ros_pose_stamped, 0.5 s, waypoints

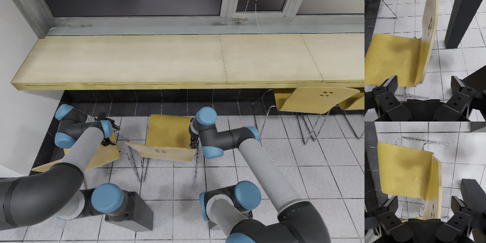R 297 -71 197, 21 17 -96, -98 1 -21, 85. L 326 330 160, 0 -60 -80, -100 5 -4, 85. Camera -187 -21 1090, 54 0 -84, -2 -100 -1
right_pose: {position: {x: 0.2967, y: -0.0712, z: 0.1973}, orientation: {x: -0.704, y: 0.697, z: -0.016, w: 0.137}}
right_gripper: {position: 0.0848}
left_pose: {position: {x: 0.3263, y: 0.3301, z: 0.1604}, orientation: {x: 0.649, y: -0.692, z: 0.230, w: 0.216}}
left_gripper: {position: 0.0849}

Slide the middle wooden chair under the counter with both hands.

right_pose: {position: {x: 0.2596, y: -0.0603, z: 0.1815}, orientation: {x: -0.705, y: 0.695, z: -0.002, w: 0.143}}
right_gripper: {position: 0.0846}
left_pose: {position: {x: 0.3265, y: 0.3303, z: 0.1609}, orientation: {x: 0.649, y: -0.693, z: 0.230, w: 0.216}}
